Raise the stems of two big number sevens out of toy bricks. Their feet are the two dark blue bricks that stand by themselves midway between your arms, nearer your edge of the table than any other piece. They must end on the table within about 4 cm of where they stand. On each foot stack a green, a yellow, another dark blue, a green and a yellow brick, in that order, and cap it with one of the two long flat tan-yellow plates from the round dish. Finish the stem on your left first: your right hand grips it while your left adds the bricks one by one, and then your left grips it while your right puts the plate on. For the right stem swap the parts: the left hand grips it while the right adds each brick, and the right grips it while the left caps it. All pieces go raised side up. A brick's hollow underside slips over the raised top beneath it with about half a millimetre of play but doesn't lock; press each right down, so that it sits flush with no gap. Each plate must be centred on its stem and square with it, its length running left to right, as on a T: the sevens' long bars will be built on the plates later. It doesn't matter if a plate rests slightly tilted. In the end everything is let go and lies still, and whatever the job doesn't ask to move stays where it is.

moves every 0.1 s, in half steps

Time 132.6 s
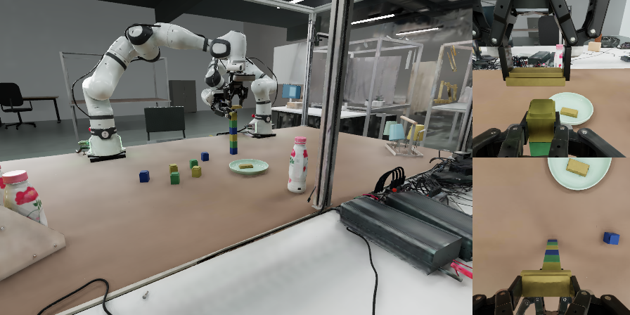C516 R498528582497600505416500445063e382447592 L497539582552529419416501446032e488452728

R474516511 L501506502
R477514509 L501506502
R480510505 L501506502
R482508501 L501506502
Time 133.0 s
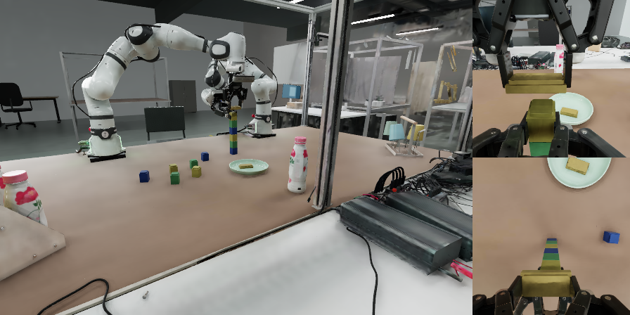C516 R497529583496600504416499445063e382446594 L497539582552529419416501446032e488452728

R482506501 L501506502
R483506503 L501506502
R483504503 L501506502
R486500504 L501506502
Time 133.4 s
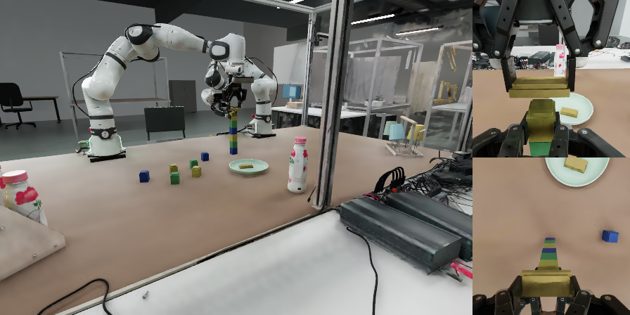C516 R496530583496600504416499445063e381446594 L497539582552529419416501446032e488452728

R490496503 L501506502
R494496501 L501506502
R496496498 L501506502
L501506502
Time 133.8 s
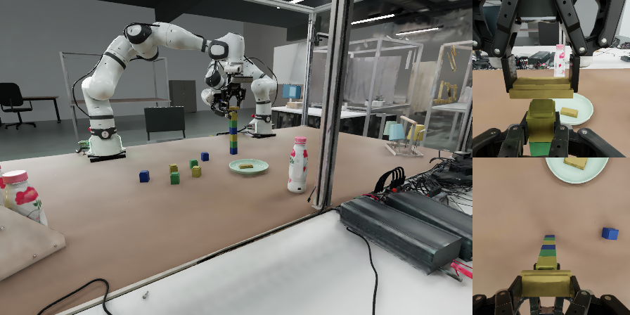C516 R495529583496600506416499446063e380445593 L497539582552529419416501446032e488452728

R500502496 L501506502
L501506502
L501506502
L501506502
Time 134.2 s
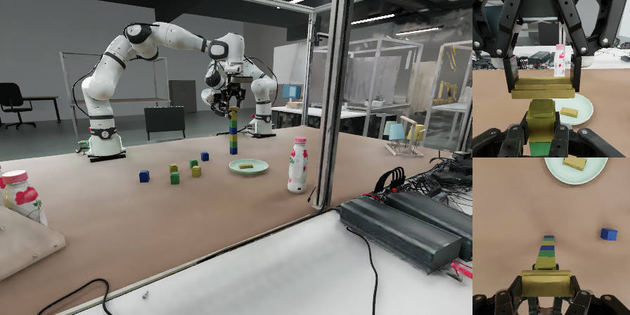C516 R495529583495600505416499445063e380445593 L497539582552529419416501446032e488452728

L501506502
L501506502
L501506502
R502506499 L501506502
R502510499502502499490 L501506502
R503516501 L501506502
R501520502 L501506502
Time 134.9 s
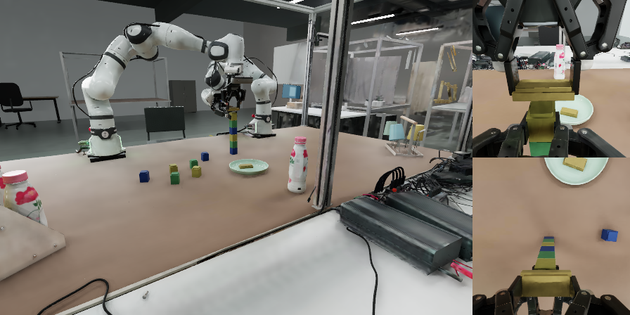C516 R495531583496600505416499445063e380445594 L497539582552529419416501446032e488452728

R502520503 L501506502
R502520503 L501506502
R502514503 L501506502
R504510502 L501506502
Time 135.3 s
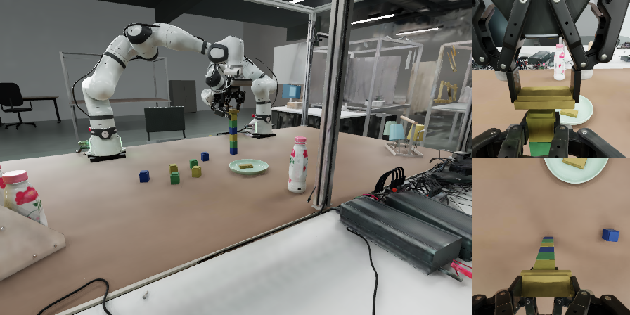C516 R494533583496600505416499445063e380445594 L497539582552529419416501446032e488452728

R504506502 L501506502
R504504502 L501506502
R504504502 L501506502
R504504502 L501506502
R504504502 L501506502
R505504504 L501506502
R505504504 L501506502
R505502504 L501506502
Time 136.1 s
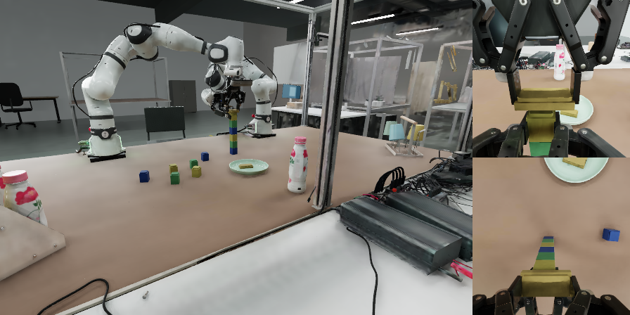C516 R494533583496600505416499446063e380445594 L497539582552529419416501446032e488452728

R504502502 L501506502
R504502500 L501506502
R503502498 L501506502
R502502496 L501506502
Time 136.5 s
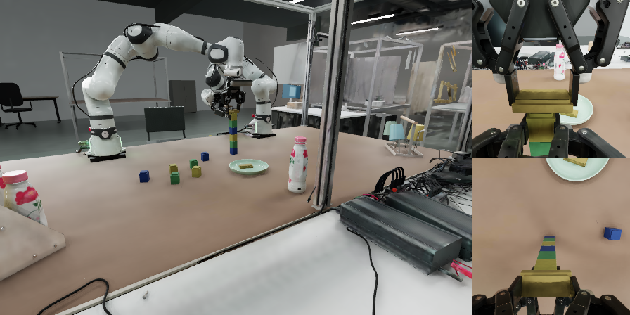C516 R494533584496600506416500446063e380445594 L497539582552529419416501446032e488452728

R502500496 L501506502
L501506502
L501506502
L501506502
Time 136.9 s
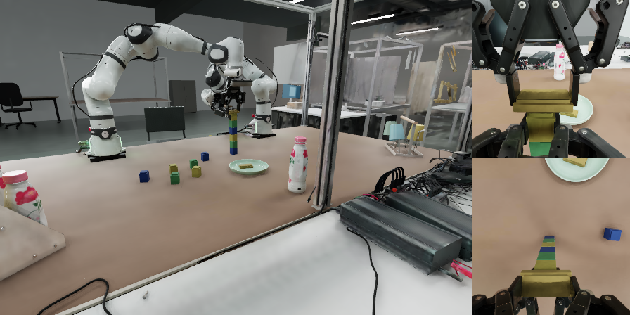C516 R495533583496600506416500446063e380445594 L497539582552529419416501446032e488452728

L501506502
L501506502
L501506502
R500502507 L501506502
R497504511 L501506502
R492504514 L501506502
